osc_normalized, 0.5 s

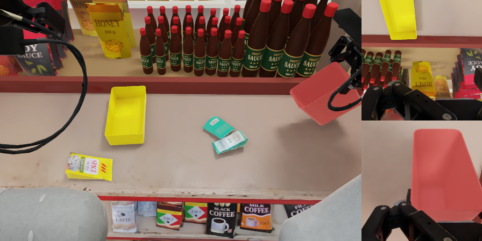R 457 -392 187, -7 27 -96, 98 21 -1, 76. L 343 302 400, 48 3 -88, -3 100 1, 88. Camera -106 3 716, 62 3 -78, 3 -100 -2

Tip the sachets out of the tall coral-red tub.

[0.019, -0.120, -0.087, 0.561, 0.121, -0.003, 0.17, 0.000, 0.000, 0.000, 0.000, 0.000, 0.000, -1.00]
